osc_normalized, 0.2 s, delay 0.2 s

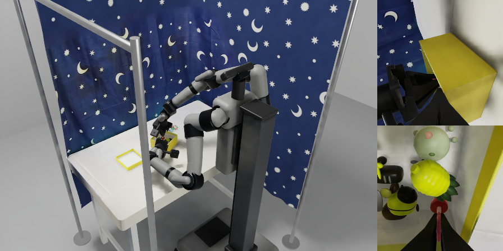R 467 87 44, 14 -8 -99, 91 40 10, 4. L 362 147 68, 53 -78 -32, -2 37 -93, 0. Camera -893 1037 1241, 63 -53 -56, -65 -76 0

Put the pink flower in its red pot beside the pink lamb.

[0.001, -0.001, 0.068, 0.000, 0.000, 0.000, 1.00, 0.000, -0.004, 0.000, 0.000, 0.000, 0.000, 1.00]
